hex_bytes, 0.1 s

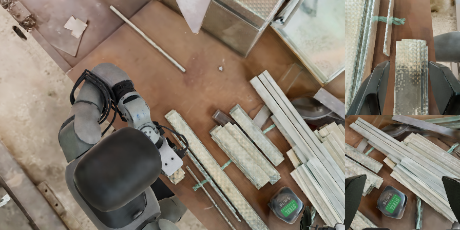R 336 869 -81, 24 60 76, 94 4 -33, 82. L -1 1040 34, 42 75 -51, -77 -1 -64, 42. Camera 1090, 0 99 17, 100 0 0

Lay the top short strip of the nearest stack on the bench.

80080080080080080000080080080080980480A74C
